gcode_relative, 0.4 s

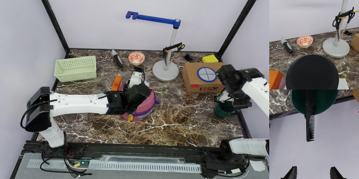R 209 -465 208, 15 -67 -73, 96 -7 26, 50. L 277 36 241, 94 -15 -31, -18 -98 -5, 26. Camera -198 36 863, 56 2 -83, 4 -100 0

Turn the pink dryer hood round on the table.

T1 G91 G1 X0.0 Y0.0 Z0.0 A0.0 B0.0 C0.0 S49.7
T2 G91 G1 X-1.4 Y-1.3 Z-5.0 A1.4 B0.6 C-14.0 S0.0
